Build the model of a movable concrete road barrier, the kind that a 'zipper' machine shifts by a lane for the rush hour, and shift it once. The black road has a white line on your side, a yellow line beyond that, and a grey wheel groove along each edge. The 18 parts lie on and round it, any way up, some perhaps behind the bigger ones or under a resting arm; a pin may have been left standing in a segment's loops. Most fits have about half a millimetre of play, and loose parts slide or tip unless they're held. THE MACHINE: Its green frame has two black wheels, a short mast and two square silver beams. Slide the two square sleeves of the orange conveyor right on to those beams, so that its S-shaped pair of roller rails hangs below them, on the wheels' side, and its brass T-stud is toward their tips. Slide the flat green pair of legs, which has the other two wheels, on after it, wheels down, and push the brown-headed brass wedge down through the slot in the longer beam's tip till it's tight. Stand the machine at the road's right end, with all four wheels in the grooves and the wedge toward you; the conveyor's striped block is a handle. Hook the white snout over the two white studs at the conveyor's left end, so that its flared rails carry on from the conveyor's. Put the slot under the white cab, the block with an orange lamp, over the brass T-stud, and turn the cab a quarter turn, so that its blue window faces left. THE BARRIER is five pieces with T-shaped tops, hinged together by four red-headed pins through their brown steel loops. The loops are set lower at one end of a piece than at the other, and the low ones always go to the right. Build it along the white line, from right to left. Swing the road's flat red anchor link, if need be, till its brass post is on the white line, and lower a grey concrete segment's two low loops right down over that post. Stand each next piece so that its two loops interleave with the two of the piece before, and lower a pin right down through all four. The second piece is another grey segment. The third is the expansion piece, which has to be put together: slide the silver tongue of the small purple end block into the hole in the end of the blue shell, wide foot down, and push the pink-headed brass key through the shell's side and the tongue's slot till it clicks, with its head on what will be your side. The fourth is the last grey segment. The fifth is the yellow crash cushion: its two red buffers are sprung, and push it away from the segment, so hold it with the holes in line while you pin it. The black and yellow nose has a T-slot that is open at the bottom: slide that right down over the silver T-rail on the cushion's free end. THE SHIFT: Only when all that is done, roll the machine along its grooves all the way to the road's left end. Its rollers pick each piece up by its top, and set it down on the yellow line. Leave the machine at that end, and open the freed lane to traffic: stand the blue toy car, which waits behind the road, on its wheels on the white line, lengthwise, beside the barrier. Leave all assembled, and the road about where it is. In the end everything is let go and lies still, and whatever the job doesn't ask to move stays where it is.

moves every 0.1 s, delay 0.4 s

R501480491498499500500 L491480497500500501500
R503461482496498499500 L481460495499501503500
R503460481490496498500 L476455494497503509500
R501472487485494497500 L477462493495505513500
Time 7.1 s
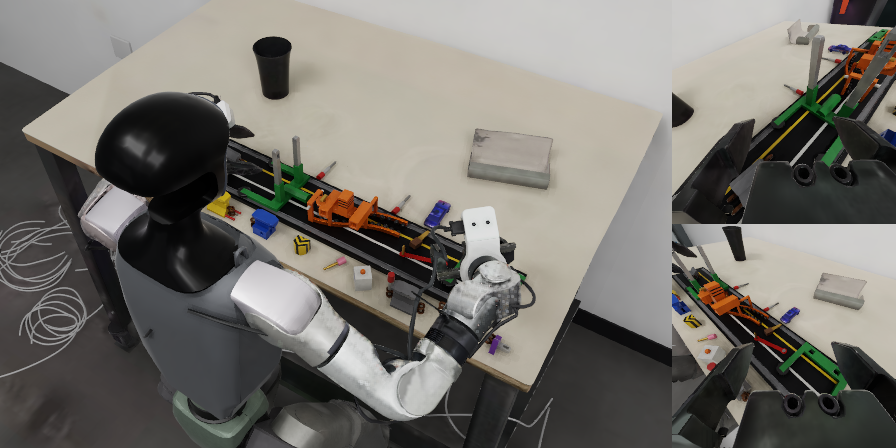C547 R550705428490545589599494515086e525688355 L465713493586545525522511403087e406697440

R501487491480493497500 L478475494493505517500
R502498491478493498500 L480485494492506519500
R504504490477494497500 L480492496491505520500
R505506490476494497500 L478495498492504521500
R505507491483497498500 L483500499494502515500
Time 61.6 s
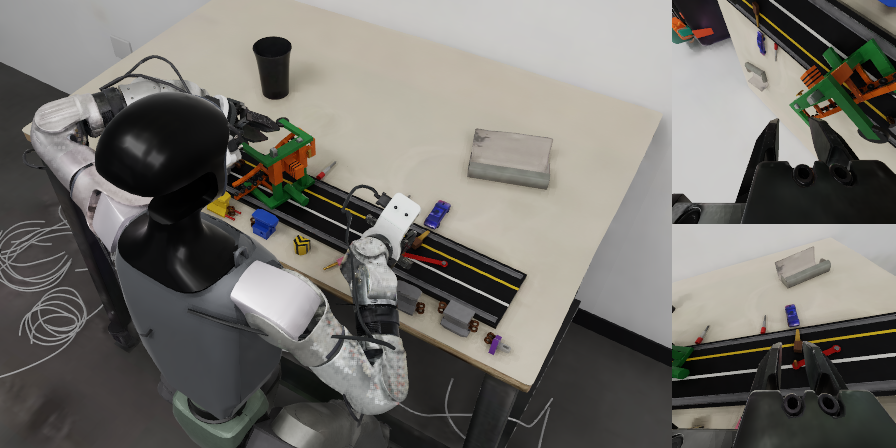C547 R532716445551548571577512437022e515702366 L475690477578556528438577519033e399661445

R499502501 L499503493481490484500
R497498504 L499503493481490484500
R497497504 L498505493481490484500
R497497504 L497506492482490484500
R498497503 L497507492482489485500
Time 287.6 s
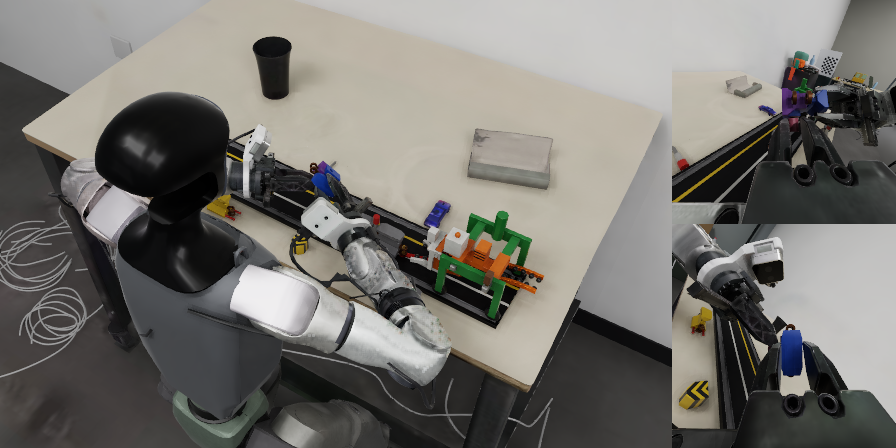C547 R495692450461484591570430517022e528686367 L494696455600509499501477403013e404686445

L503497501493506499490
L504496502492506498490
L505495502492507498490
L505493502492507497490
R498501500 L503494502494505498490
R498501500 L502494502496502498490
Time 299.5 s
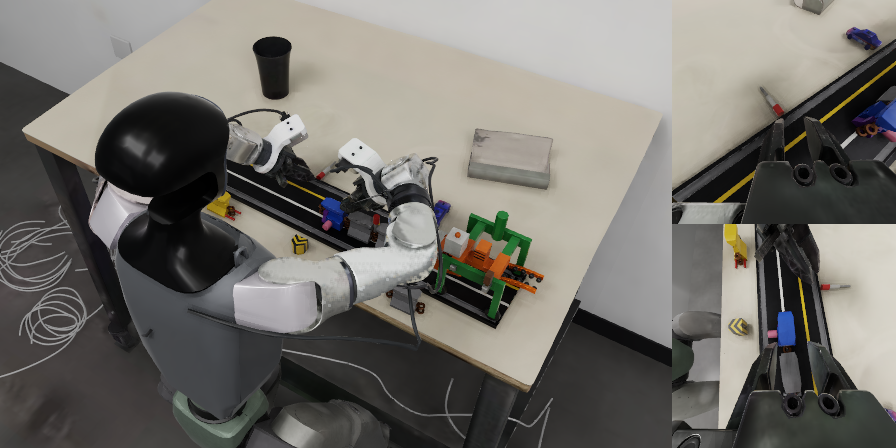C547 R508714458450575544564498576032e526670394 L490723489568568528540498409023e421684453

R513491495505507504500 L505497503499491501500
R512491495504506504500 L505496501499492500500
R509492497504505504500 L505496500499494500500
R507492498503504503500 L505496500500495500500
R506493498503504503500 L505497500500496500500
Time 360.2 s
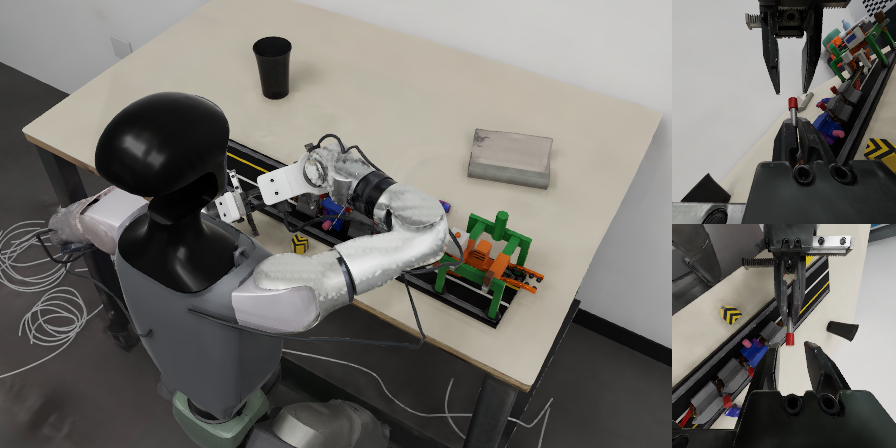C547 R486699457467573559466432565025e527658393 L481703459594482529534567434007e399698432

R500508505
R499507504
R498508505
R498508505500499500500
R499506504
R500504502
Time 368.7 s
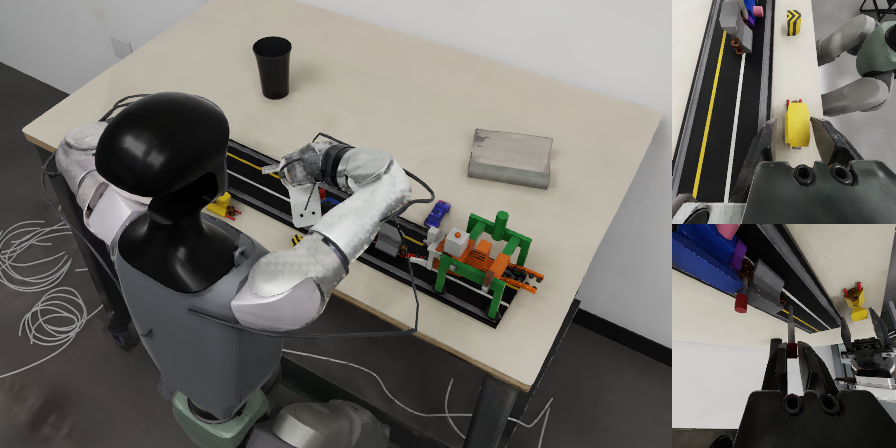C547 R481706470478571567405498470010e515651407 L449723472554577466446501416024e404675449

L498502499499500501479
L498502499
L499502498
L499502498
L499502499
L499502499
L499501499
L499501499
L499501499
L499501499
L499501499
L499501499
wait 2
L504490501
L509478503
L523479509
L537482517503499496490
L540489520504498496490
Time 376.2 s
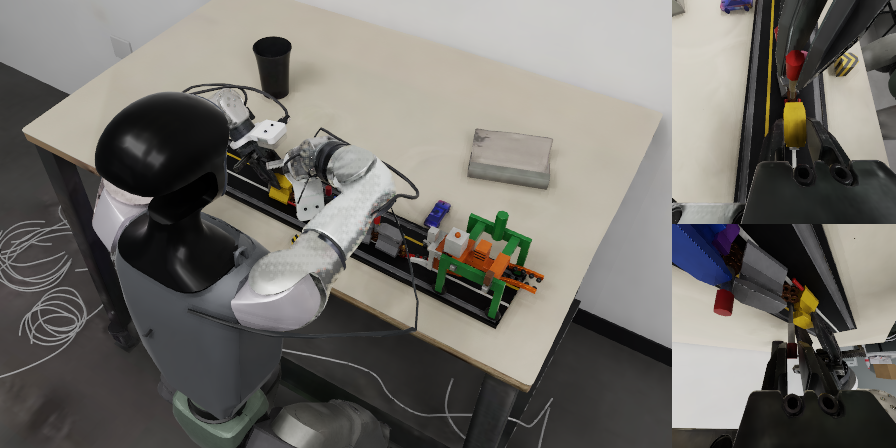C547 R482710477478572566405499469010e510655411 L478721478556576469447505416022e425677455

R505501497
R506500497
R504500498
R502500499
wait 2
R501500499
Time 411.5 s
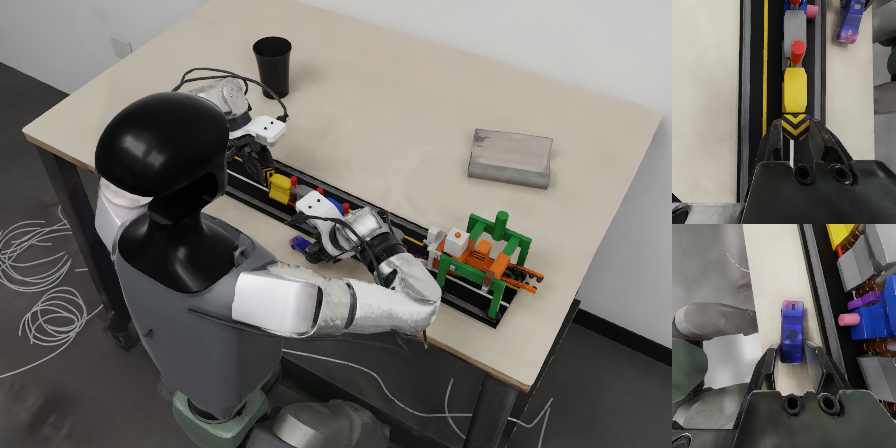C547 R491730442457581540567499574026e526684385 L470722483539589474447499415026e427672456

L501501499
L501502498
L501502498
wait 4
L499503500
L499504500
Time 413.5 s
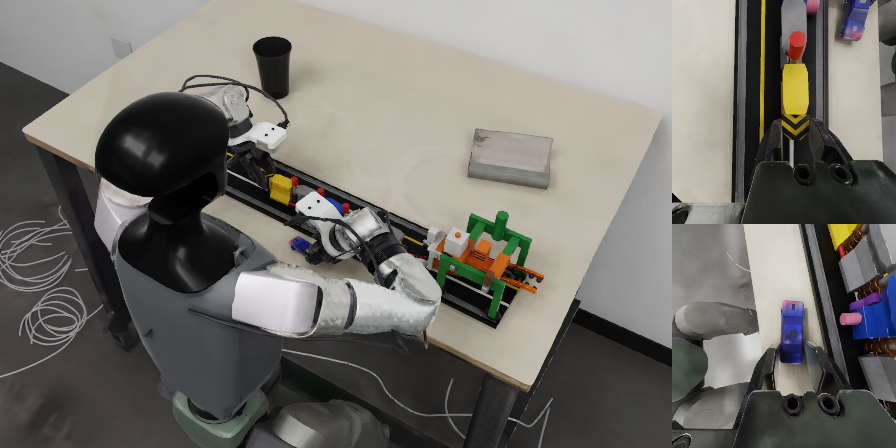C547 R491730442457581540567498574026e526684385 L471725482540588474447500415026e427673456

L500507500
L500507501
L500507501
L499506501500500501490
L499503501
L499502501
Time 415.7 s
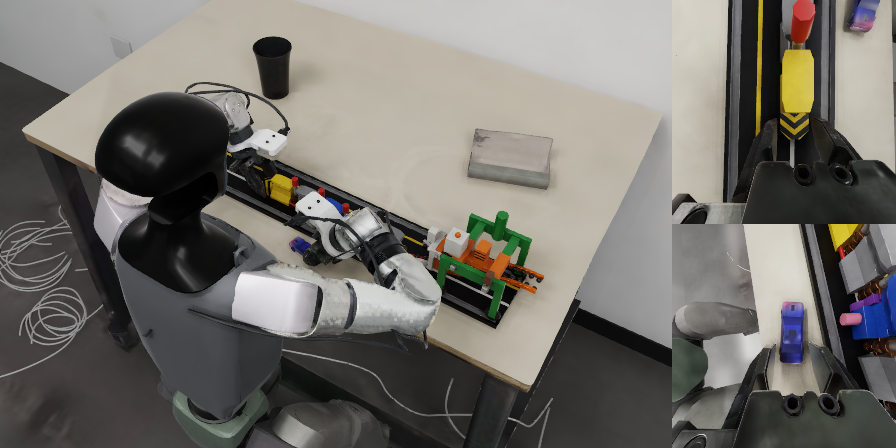C547 R491730442457581541567498575036e527683384 L470728482539588475448499415036e427674456

R532473501504515502500 L499483502497488489500
R534474500504516502500 L497484502497487488500
R531476501504515502500 L499485502497488488500
R532476500504516502500 L498483503497488488500
R534477499504517502500 L497481503497487487500
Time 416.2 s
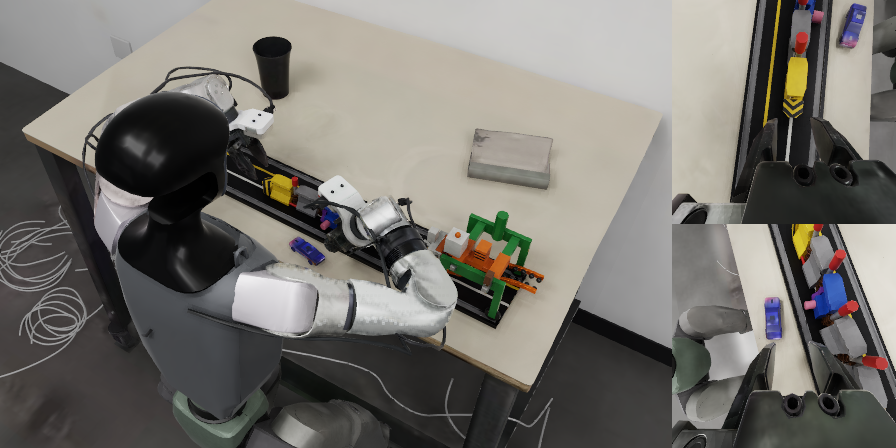C547 R504717440464580549577496564036e531677378 L466718485549585479459501409036e420670455

R532479499503516501500 L496482503498488488500
R532479499503517501500 L495480502498488488500
R535479498504518501500 L494479501498487487500
R531481498504516501500 L494481501498488489500
R532482498504517502500 L493479500498488488500
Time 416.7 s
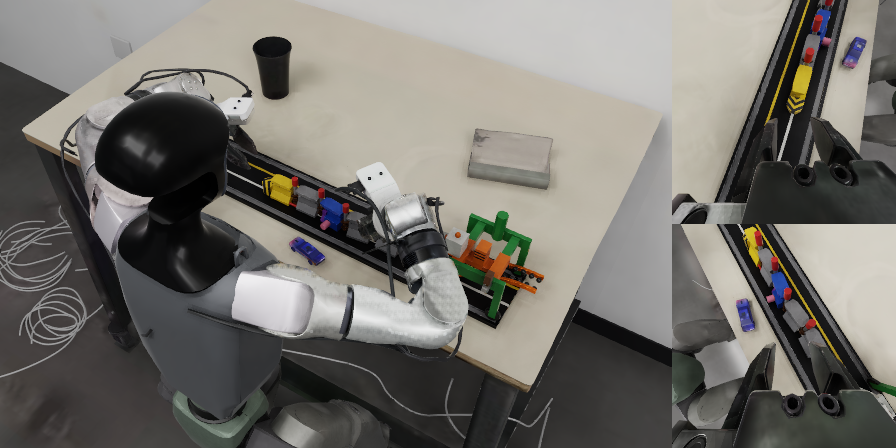C547 R518708440476577560590493544036e533673372 L462713487564576488477503403036e411667453

R534482497504519502500 L492476500498487487500
R530485496503516502500 L492480500498488489500
R531486496504517502500 L493476498498488487500
R535485496504520502500 L491473497498486486500
R527488496503516502500 L492477499499489489500
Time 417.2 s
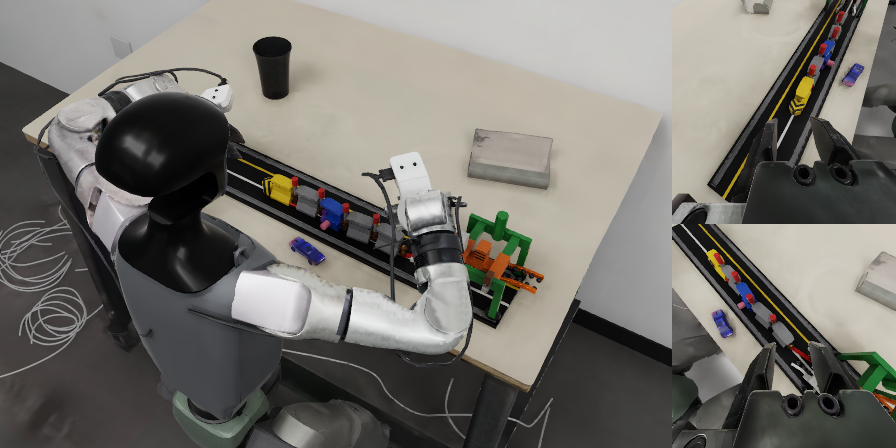C547 R531701439492573568598492520036e533670368 L456706488575566499497502400036e402664448

R528489496503516502500 L501486498500495493500
R532489496505519501500 L505494500500499496500
R538491495505523502500e499508502 L502496501
R536493496505523503500 L501496501
R524495497504516502500 L501497501
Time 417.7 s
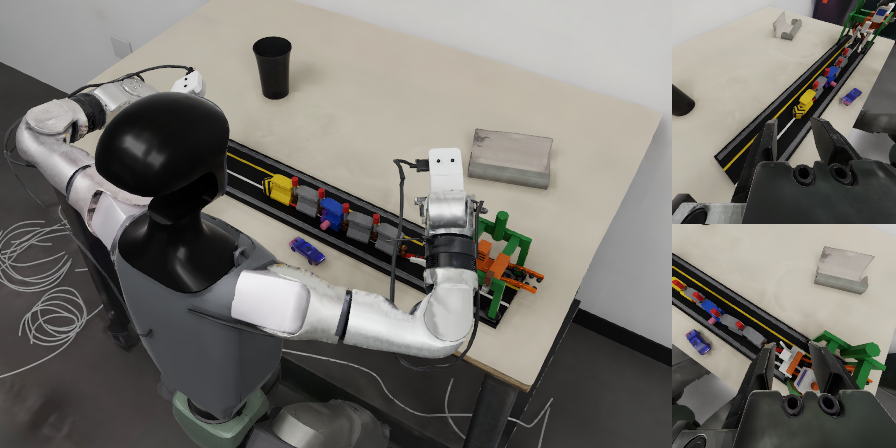C547 R543696438507570571600492498036e533670367 L453698486582556509512499401036e396660442

R524497497503515501500 L501497501
R520499499503514502500 L500498501
R520501500503514503500
R513499500503509502500
R510498501503508501500
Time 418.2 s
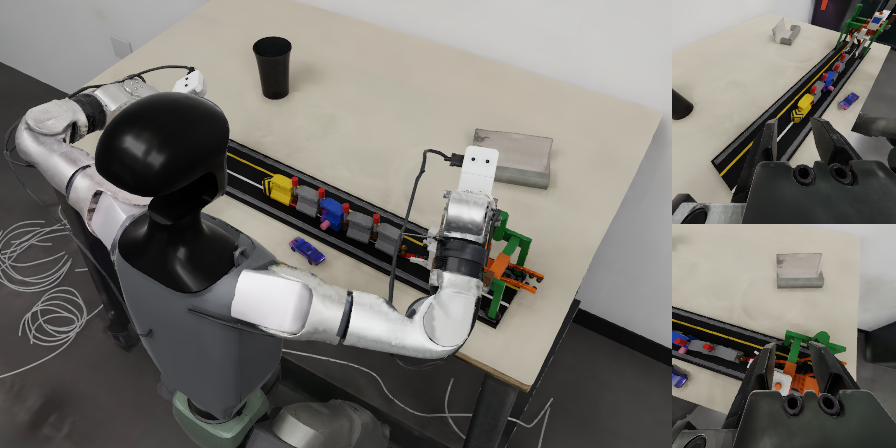C547 R557694436528566570595493469036e533672368 L453697486583555510513499401036e396660441

R509498502503507501500
R509501502503507502500
R509500502503506502500
R508499502503506501500
R509500501502506501500
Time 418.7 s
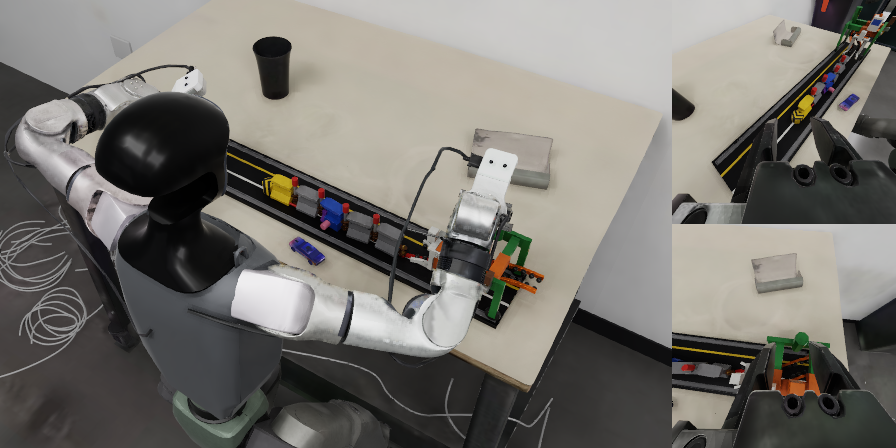C547 R563695436537565566589496454036e532674370 L454697486583554510513499401036e395660441

R508499502502506501500
R506499502502504501500
R503497502
R501496502
R501497501
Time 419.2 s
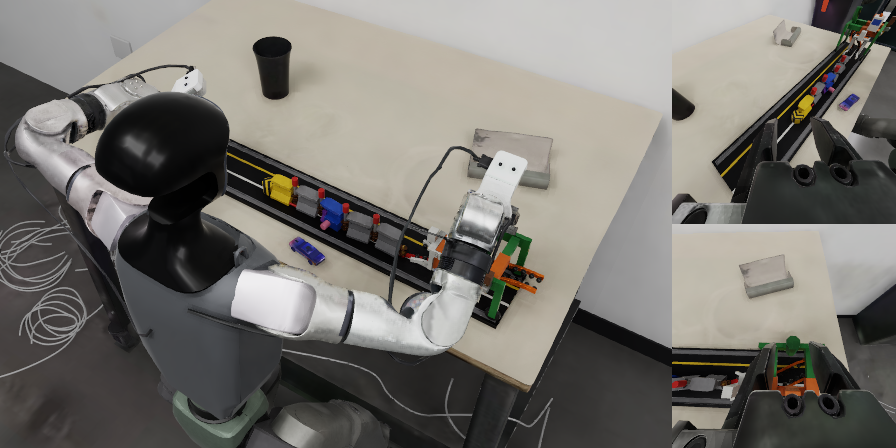C547 R567697436542565564584499446036e532676371 L453697486583554510513499401036e395660441

R500497501
R500497501
R500498501
hold
hold
hold
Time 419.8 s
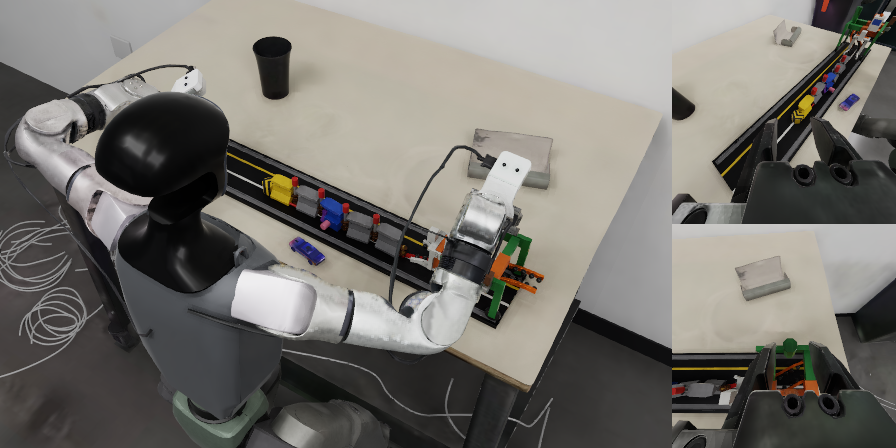C547 R567696437543564564583500445036e532676372 L453697487583554510513499401036e395660441

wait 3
R502506503
R503512506
R505515506
R504515505
R503510502
R502510501
R502510501
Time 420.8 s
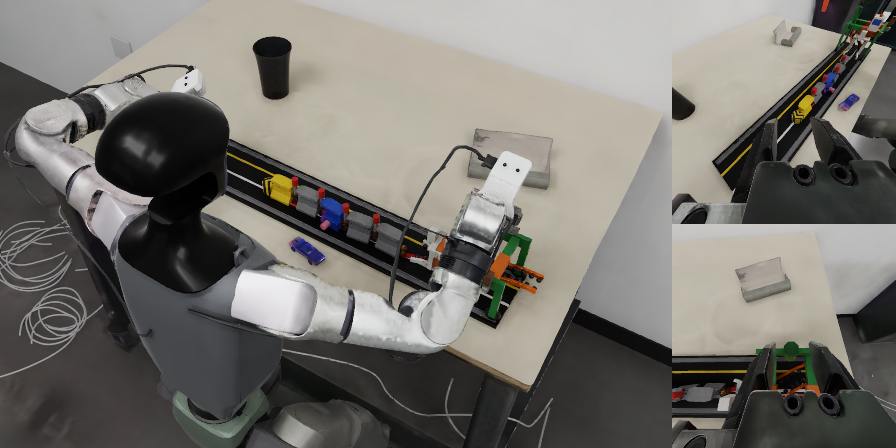C547 R568698439543563565583500445036e532677372 L453697487583554510513499401036e395660441

R503511501
R503512500
R503512500
R501510500
R501508499
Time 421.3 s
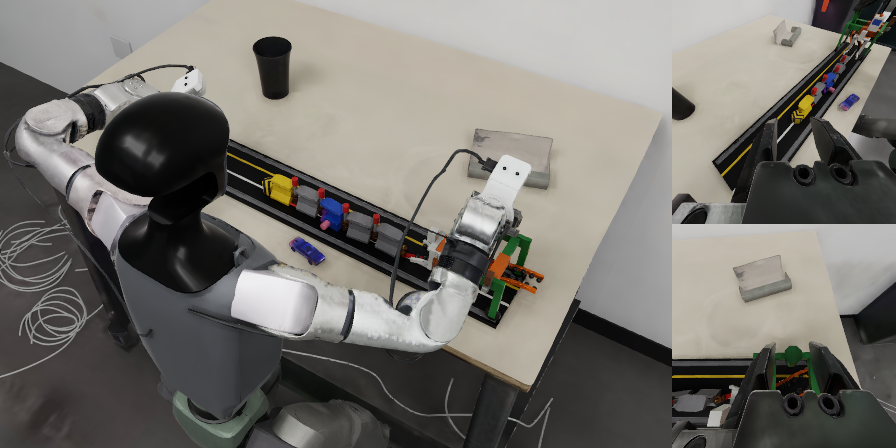C547 R569701440543563565583500445036e531678374 L453697487583554510513499401036e395660441

R500506498
R500505498
R500505498
R500504498499499500465
R500503499499499499465
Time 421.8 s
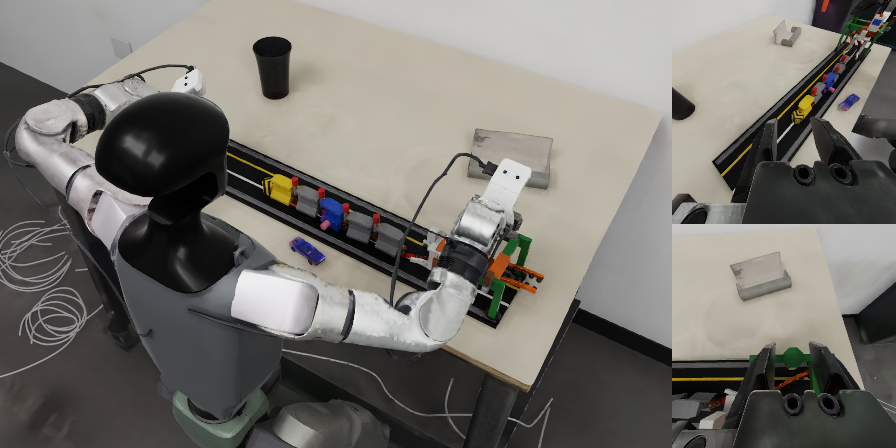C547 R570703441543563565583500444036e531679374 L453697487583554510513499401036e395660441

R500502499499500499478
R501501499499500500483
R500501499499500500483
R500502499500500500483
hold
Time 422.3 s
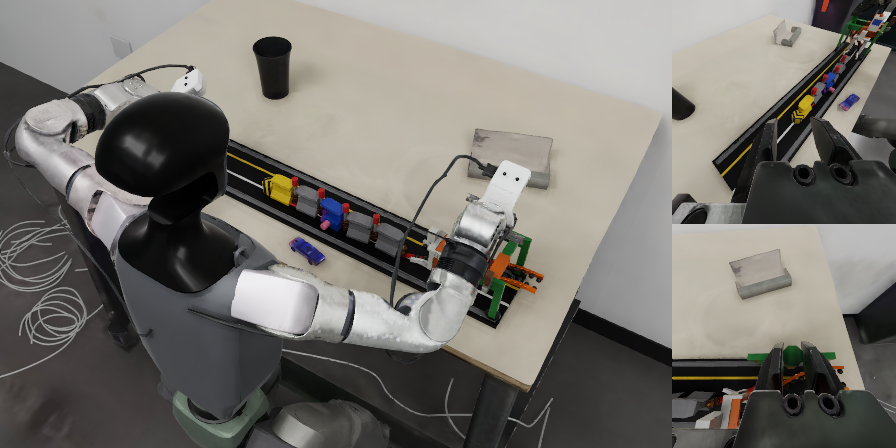C547 R569704441543563565583499445018e531679374 L453697487583554510513499401036e395660441

hold
hold
hold
R494501504
R488501508
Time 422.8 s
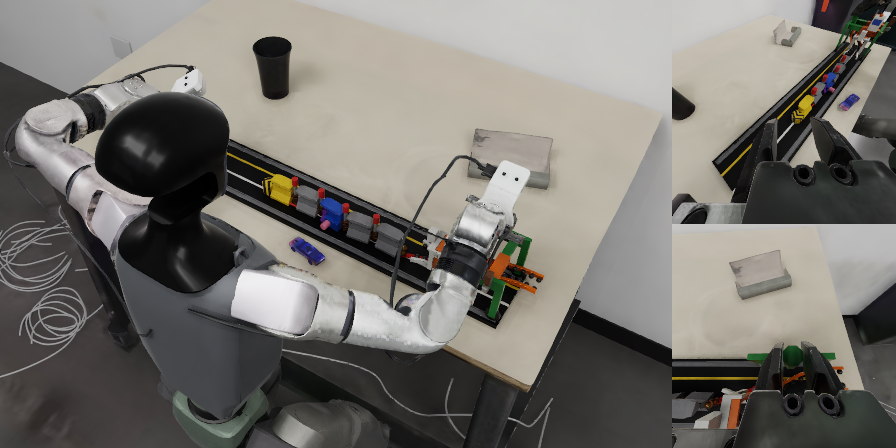C547 R570704441543563565584499445018e531679374 L453697487583554511513499401036e395660441

R482501512
R480501513
R479501513
R479501513
R478501513
R478501513
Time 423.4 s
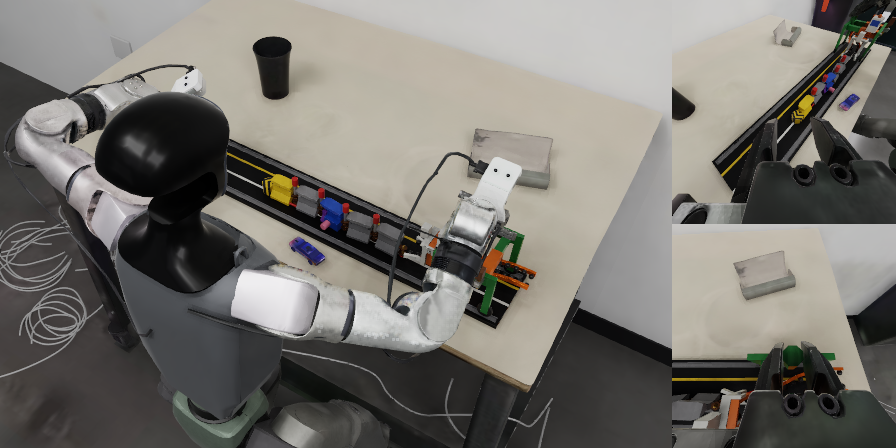C547 R565704444544562565583499445018e530681376 L453697487583554511513499401036e395660441

R478501513
R478501513
R478501513
R478501512
R478501513
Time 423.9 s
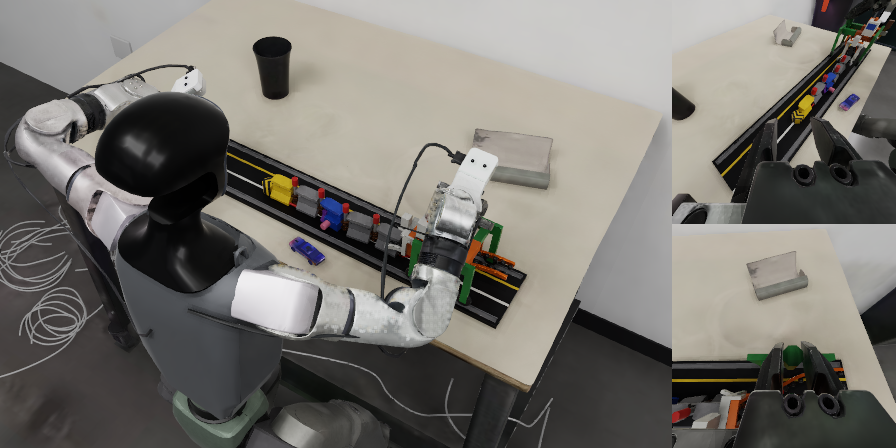C547 R558704449544562565583499444018e528684380 L453697487583554511513499401036e395660441

R478501513
R478501513
R478501513
R477501513
R476501513499499501490
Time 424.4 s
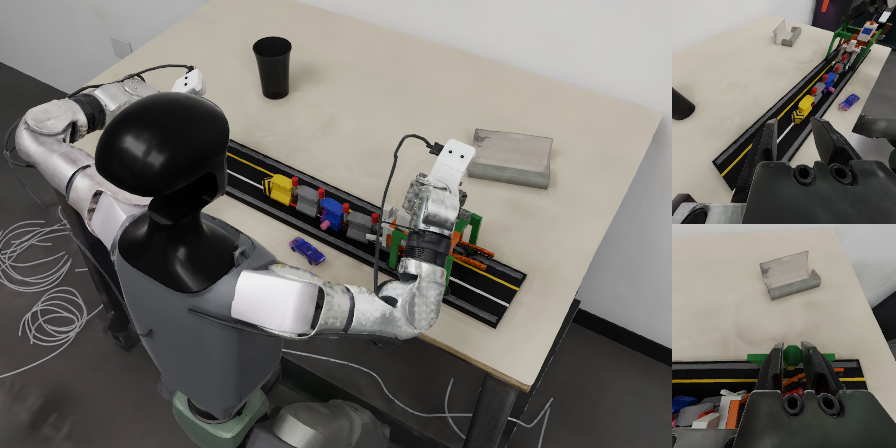C547 R550704454544562565583499444018e525687385 L453697487583554511513499401036e395660441

R476501513
R477501513
R477501513
R477501514
R477501514
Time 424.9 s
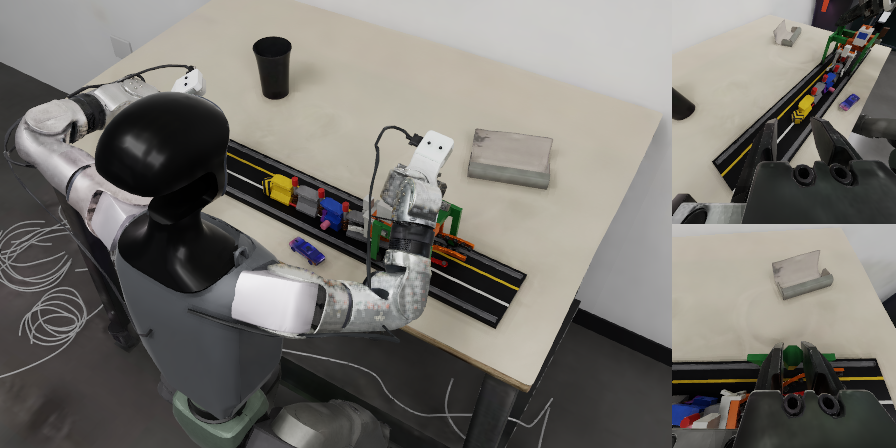C547 R542704459545562564582499443018e521688390 L453697487583554511513499401036e395660441

R476501514
R477501514
R478501514
R479501513
R478501513
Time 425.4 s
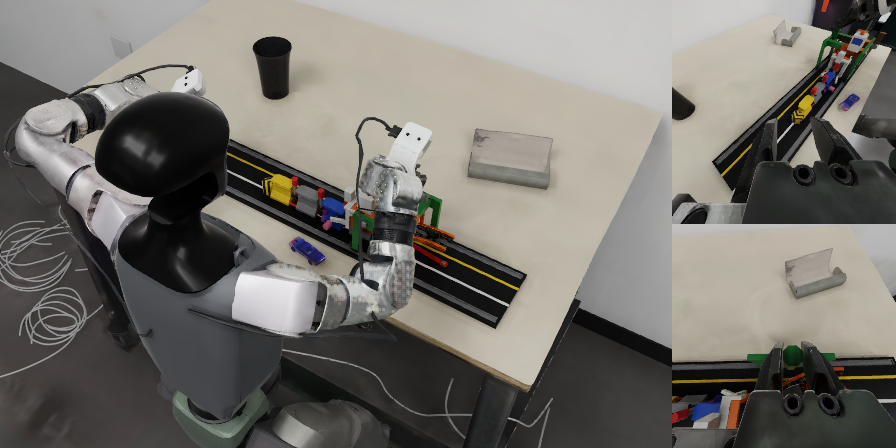C547 R534704464545563564582499443018e517689396 L453697487583554511513499401036e395660441

R478501513
R478501513
R480501512
R482501511
R485501509
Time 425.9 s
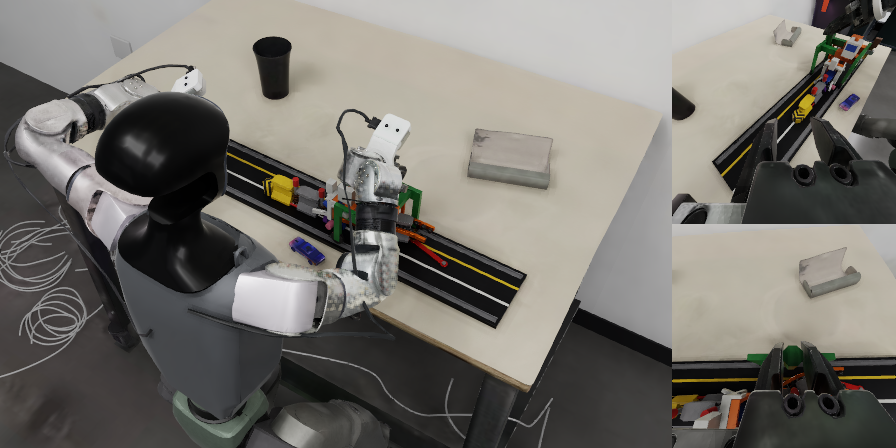C547 R526704469544563564583499444018e512689400 L453697487583554511513499401036e395660441

R490501506
R491501505
R491501505
R490501506
R489501506
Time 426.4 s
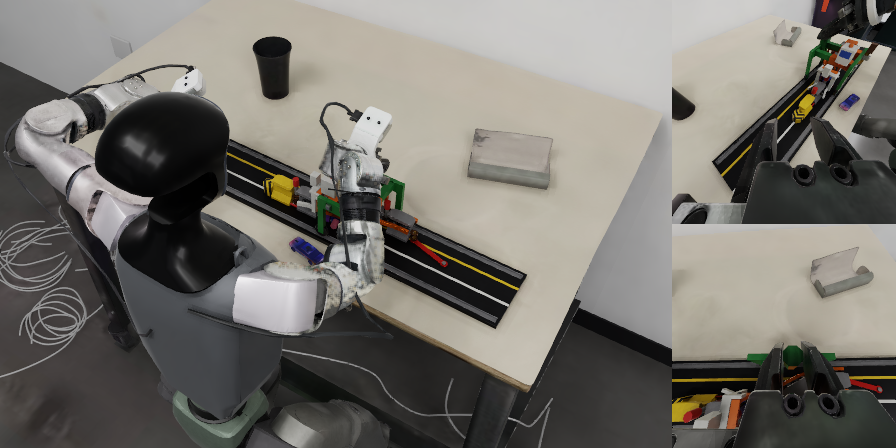C547 R520704473544563564583499444018e508688404 L453697487583554511513499401036e395660441

R489501506
R492501504
R494501502
R496501501
R496501501
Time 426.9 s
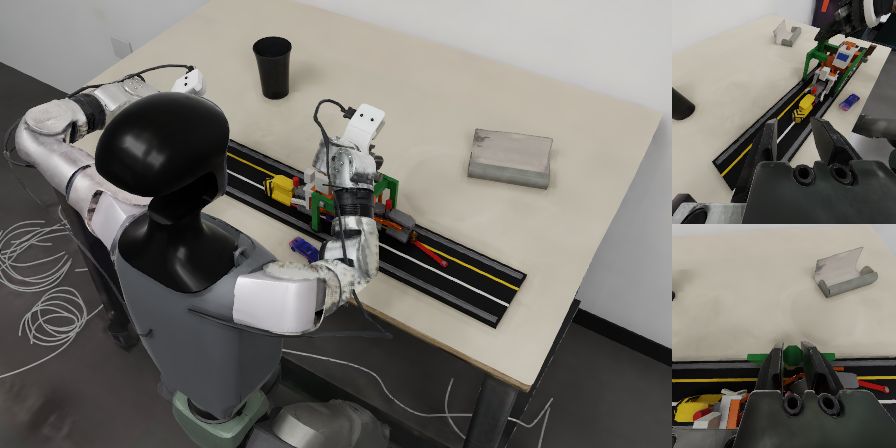C547 R517704475544563564583499444018e507688405 L453697487583554511513499401036e395660441

R496501501
R496501501
R497501501
R497501501
R497501501
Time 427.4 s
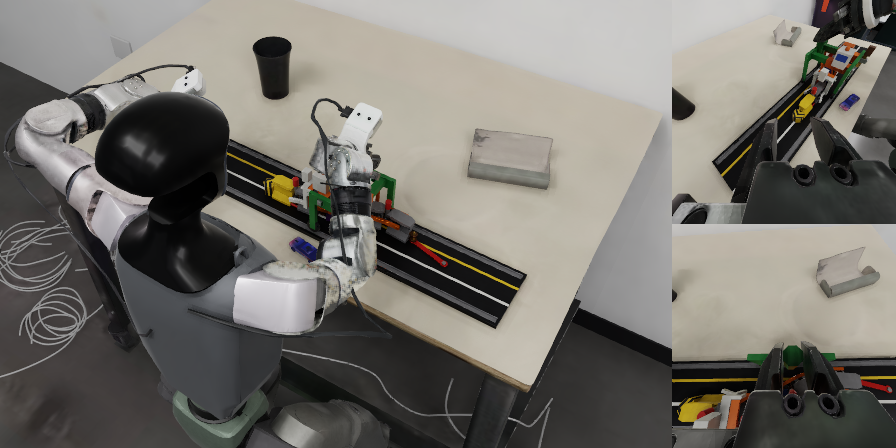C547 R517704476544563564583499444018e506688406 L453697487583554511513499401036e395660441

R497501501
R497501501
R497501500
R498501500
R498501500
R498501500
R498501500
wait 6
R499501500500499500518
R499501500500499500518
R499500500500500500515
R499494502
R499494502
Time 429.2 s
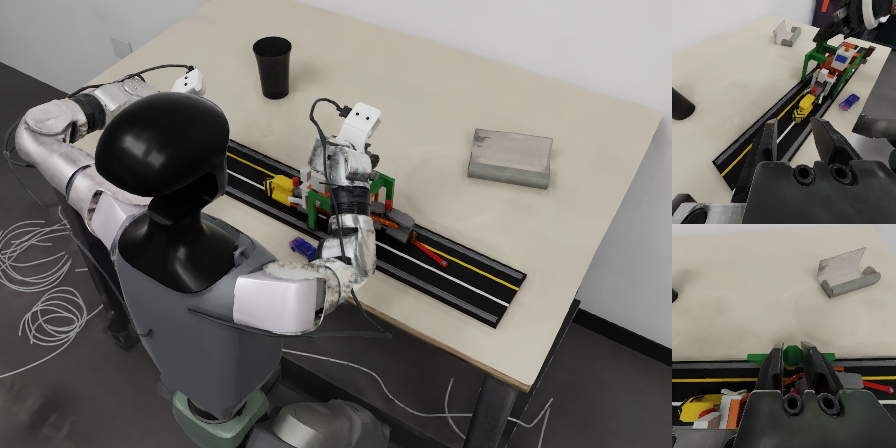C547 R516704476544563564583499444020e506688406 L453697487583554511513499401036e395660441

R499495502
R499496502
R496485497
R494475492
R501471490500493500507
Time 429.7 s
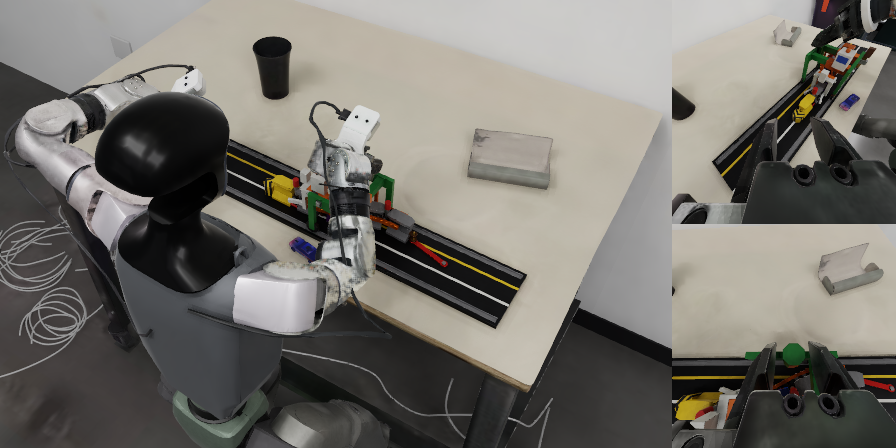C547 R516705475544564563583498444034e506688406 L453697487583554511513499401036e395660441

R511473491499488498507
R520484493498485497500 L514497503502497504500
R518494495498484498500 L528494506503494507500
R518501496498485499500 L538492505503494510500
R514504494497485499500 L539495504502493510500
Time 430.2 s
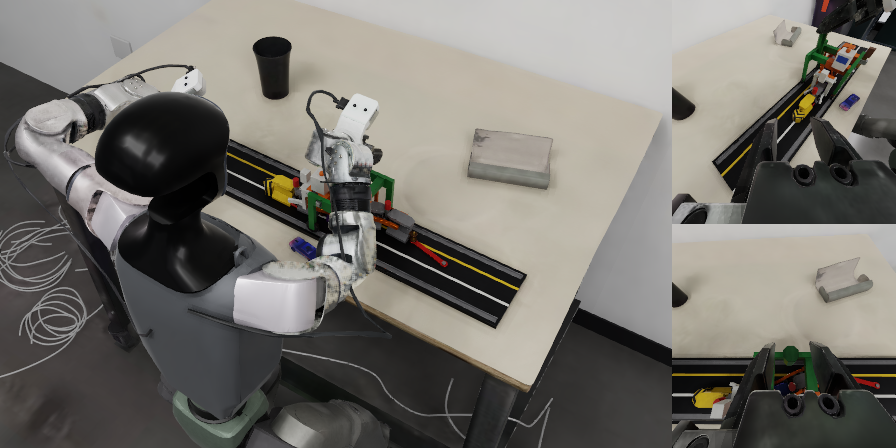C547 R518695473543561566585497448040e508685406 L453697487583554511513499401036e396660442

R512506492496485499500 L538496505503491510500
R511507490496485499500 L537496504503491510500
R508508487496485500500 L537495503503490509500
R506509485497485500500 L538495502502489507500
R505510483497486501500 L537495502502489506500
